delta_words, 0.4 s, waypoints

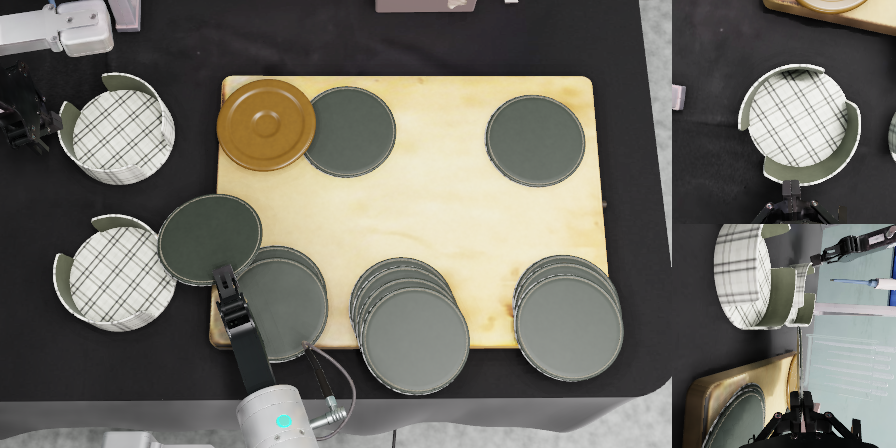R -119 799 188, -34 32 88, -11 -95 30, 4. L -316 830 366, 25 97 6, 24 0 -97, 0. Camera 873, -2 96 29, 100 2 0

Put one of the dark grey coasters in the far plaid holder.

R left 34 up 7 away 56 tipnear 1 ccw 9 tipright 1 close 4 L left 1 down 3 near 2 tipaway 0
